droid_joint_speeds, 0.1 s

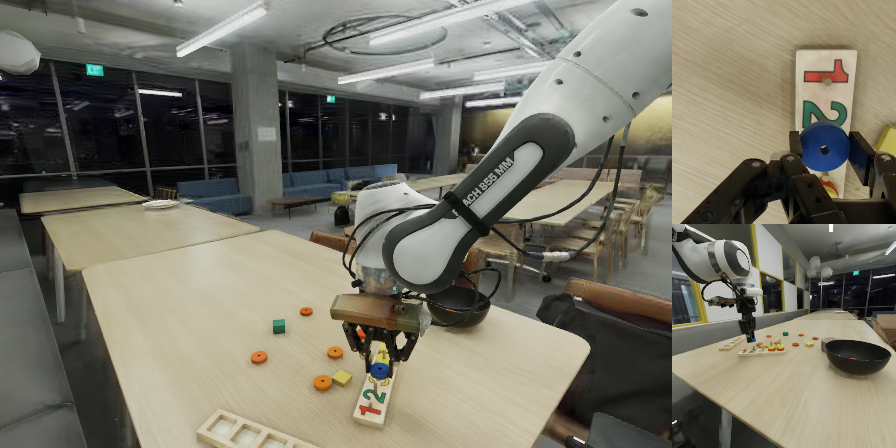R joints 12 7 4 -132 -4 139 83, 500 138 74, -1 -1 -100, 90 44 -2, 36. Camera 180 566 482, 69 -68 -24, -70 -71 -1

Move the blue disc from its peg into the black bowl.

[-0.05, -0.18, -0.03, 0.02, 0.03, -0.20, -0.12, 1.00]
